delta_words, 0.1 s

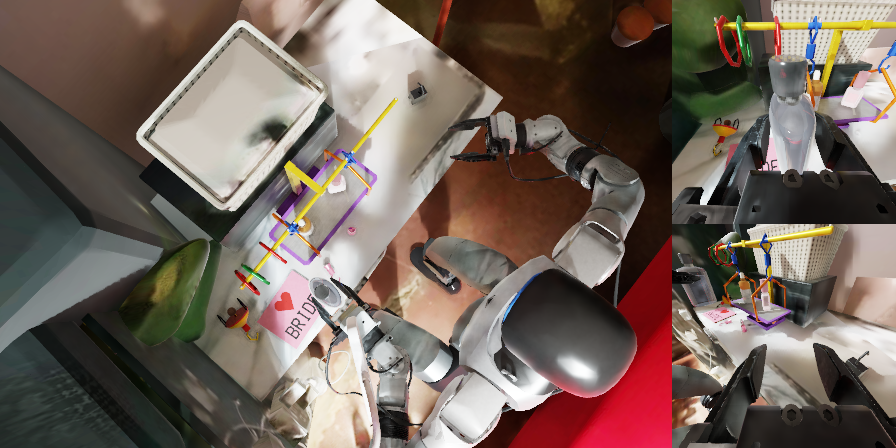R 234 1043 303, -98 18 -6, -6 2 100, 50. L -17 1016 14, -69 17 70, 72 1 70, 41. Camera 1170, 0 99 14, 100 0 0

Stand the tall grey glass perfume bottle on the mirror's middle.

R right 0 tipaway 0 open 1 L right 30 up 3 away 31 cw 8 close 41
